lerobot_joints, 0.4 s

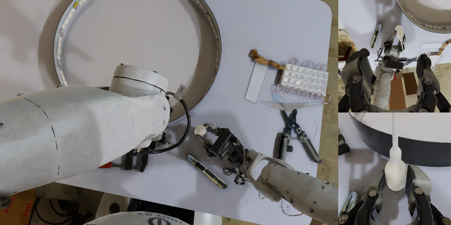R joints -18 -32 -35 -102 -36 2 -31, 333 -78 60, 42 87 -26, 90 -43 0, 32. L joints -77 -88 53 -119 148 27 25, 301 33 284, 6 -12 -99, 100 -5 7, 69. Camera 220 3 897, 18 3 -98, 19 -98 0
{"right_j1.pos": -17.9, "right_j2.pos": -32.3, "right_j3.pos": -34.7, "right_j4.pos": -101.8, "right_j5.pos": -36.3, "right_j6.pos": 1.8, "right_j7.pos": -31.0, "right_grip.pos": 26, "left_j1.pos": -76.7, "left_j2.pos": -88.1, "left_j3.pos": 53.4, "left_j4.pos": -118.6, "left_j5.pos": 148.3, "left_j6.pos": 26.9, "left_j7.pos": 25.3, "left_grip.pos": 58}

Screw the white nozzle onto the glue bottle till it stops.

{"right_j1.pos": -20.5, "right_j2.pos": -34.8, "right_j3.pos": -34.7, "right_j4.pos": -96.9, "right_j5.pos": -36.0, "right_j6.pos": 1.6, "right_j7.pos": -33.6, "right_grip.pos": 0, "left_j1.pos": -76.7, "left_j2.pos": -88.1, "left_j3.pos": 53.5, "left_j4.pos": -118.6, "left_j5.pos": 148.3, "left_j6.pos": 27.0, "left_j7.pos": 25.3, "left_grip.pos": 58}
